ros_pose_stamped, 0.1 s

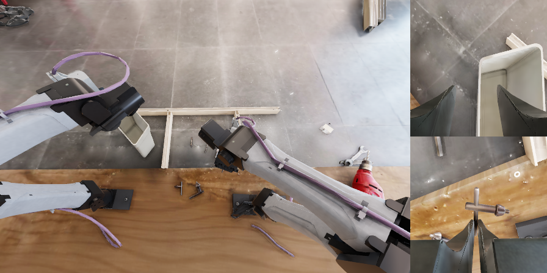R 134 -165 84, 19 -8 -98, -33 -95 1, 4. L 273 262 204, 53 69 -50, 75 -65 -11, 45. Camera 30 -103 618, 38 3 -92, 4 -100 -2
right_pose: {position: {x: 0.1341, y: -0.1653, z: 0.0840}, orientation: {x: 0.981, y: -0.164, z: 0.099, w: 0.023}}
right_gripper: {position: 0.0041}
left_pose: {position: {x: 0.2728, y: 0.2616, z: 0.2040}, orientation: {x: -0.799, y: -0.333, z: -0.435, w: 0.249}}
left_gripper: {position: 0.0454}

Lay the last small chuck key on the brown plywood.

right_pose: {position: {x: 0.1082, y: -0.1564, z: 0.0851}, orientation: {x: 0.985, y: -0.141, z: 0.101, w: 0.019}}
right_gripper: {position: 0.0000}
left_pose: {position: {x: 0.2729, y: 0.2615, z: 0.2037}, orientation: {x: -0.799, y: -0.333, z: -0.435, w: 0.249}}
left_gripper: {position: 0.0459}
